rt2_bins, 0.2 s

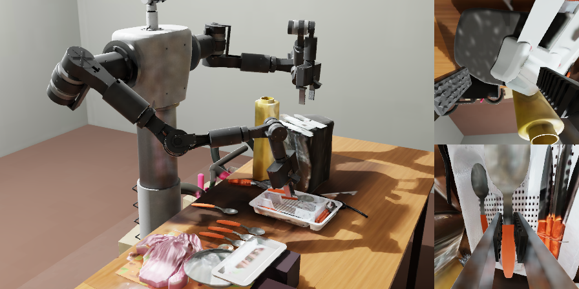R 551 95 80, 18 25 -95, -3 -97 -25, 13. L 459 398 352, -1 -2 -100, -1 -100 2, 80. Camera 1299 -1473 894, -53 78 -34, 83 56 0

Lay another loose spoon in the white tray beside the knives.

0 128 128 119 129 127 130 255 128 128 128 128 128 128 0
